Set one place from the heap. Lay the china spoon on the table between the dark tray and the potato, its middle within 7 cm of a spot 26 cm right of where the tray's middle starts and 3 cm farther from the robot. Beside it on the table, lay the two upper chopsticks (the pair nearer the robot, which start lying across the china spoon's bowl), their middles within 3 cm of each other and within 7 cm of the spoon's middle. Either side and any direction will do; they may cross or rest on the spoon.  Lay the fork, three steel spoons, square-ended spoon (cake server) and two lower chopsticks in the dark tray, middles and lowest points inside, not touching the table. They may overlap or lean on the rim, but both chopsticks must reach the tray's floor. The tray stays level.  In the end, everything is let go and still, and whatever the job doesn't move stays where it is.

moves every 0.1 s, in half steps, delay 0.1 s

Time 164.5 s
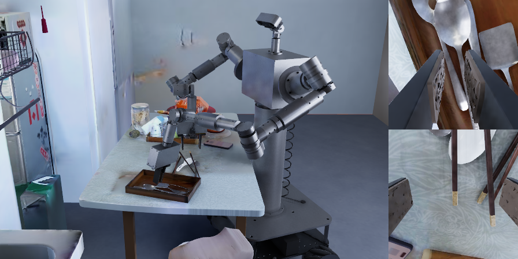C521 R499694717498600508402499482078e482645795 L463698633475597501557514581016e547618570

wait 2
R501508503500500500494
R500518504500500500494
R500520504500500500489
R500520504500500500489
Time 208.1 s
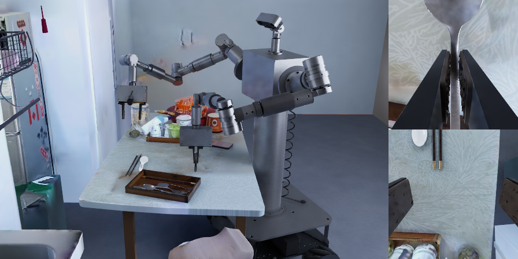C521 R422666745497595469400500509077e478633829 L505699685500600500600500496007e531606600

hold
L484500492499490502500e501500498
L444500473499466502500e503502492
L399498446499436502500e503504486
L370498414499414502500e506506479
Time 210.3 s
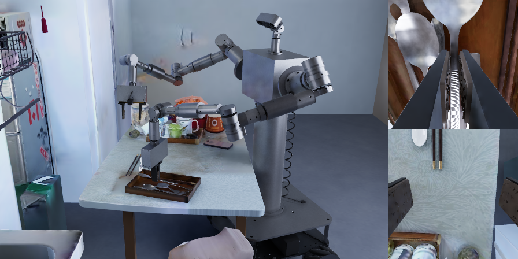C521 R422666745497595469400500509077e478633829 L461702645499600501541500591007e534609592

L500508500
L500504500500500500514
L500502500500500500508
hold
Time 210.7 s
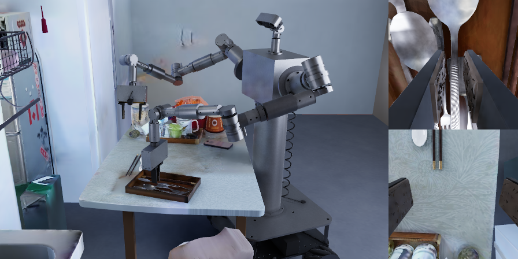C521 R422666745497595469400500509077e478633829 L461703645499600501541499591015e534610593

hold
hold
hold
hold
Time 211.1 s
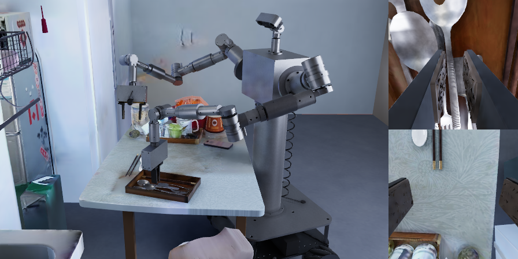C521 R422666745497595469400500509077e478633829 L461704645499600501541499591014e534610593

L500492500
L500486500
L502484501
L500482500
L500482500500500500506
L500482500500500500506
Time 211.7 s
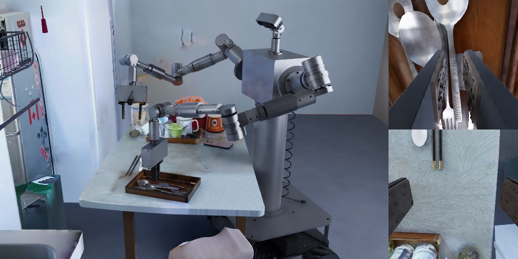C521 R422666745497595469400500509077e478633829 L461701644499600500541500591016e534608592

L500482500500500500540
L500480500500500500540
L500488500500500500539
L498498499500500500518
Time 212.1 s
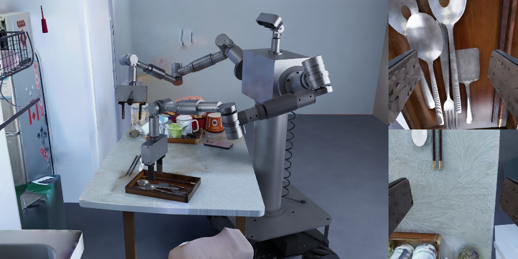C521 R422666745497595469400500509077e478633829 L461697644499600500541500591066e533607591

hold
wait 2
L503500499e501502496
L510502489502500501500e508506479
L520504480506500500500e518512458
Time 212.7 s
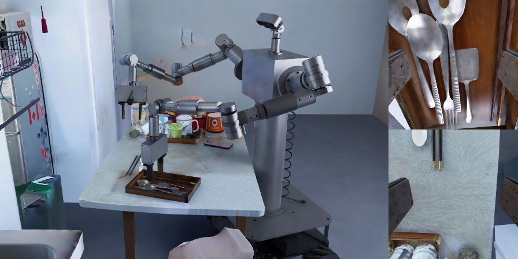C521 R422666745497595469400500509077e478633829 L461697644499600501542500591078e534607589

L530506466508498501500e528518440
L537504456508498503500e538520425
L545500448509498505500e551522412
L552494440510496508500e566522403
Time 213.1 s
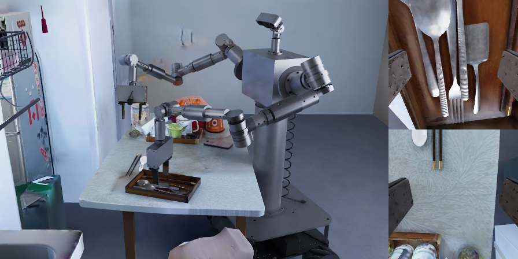C521 R422666745497595469400500509077e478633829 L468697637497600506541495591078e541610576

L556486435507496509500e576518402
L562478429507496511500e585512403
L565470432506498513500e595506405
L573464435504498512500e598500413
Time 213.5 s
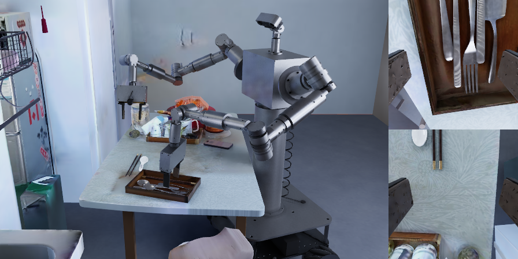C521 R422666745497595469400500509077e478633829 L480693624489599512540493591077e557614555

L572458437503498514500e602492420
L571458445501498515500e598486430
L566458454499500515500e589482443
L561460463498502512500e576478456
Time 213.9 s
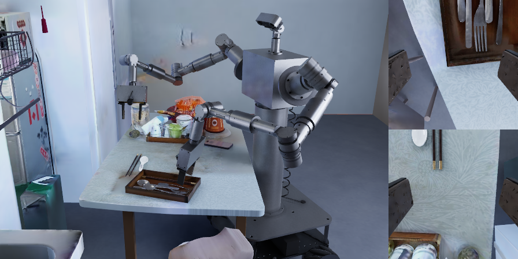C521 R422666745497595469400500509077e478633829 L495683612478597514540496591077e577612540

L551466472497500509500e561480467
L539474482498500506500e544484478
L523486489e526490488
L508496496e510496495
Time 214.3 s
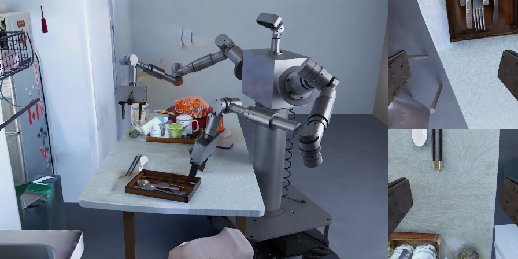C521 R422666745497595469400500509077e478633829 L505676608472595513541500591077e589608533

hold
hold
hold
hold
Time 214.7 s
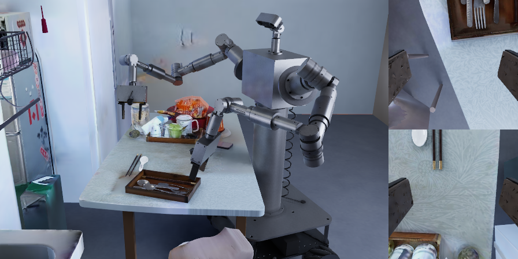C521 R422666745497595469400500509077e478633829 L505676607472595513541500591077e590608533

hold
hold
hold
hold
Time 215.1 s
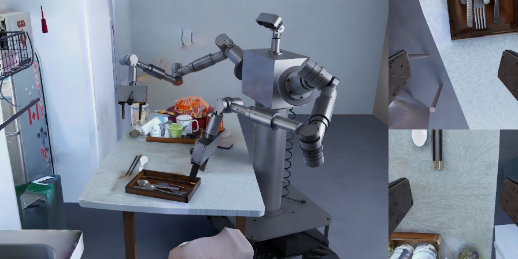C521 R422666745497595469400500509077e478633829 L505676607472595513541500591077e590608533

hold
hold
hold
hold
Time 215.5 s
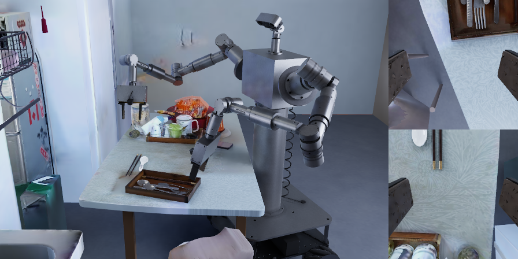C521 R422666745497595469400500509077e478633829 L505676607472595513541500591077e590608533

done
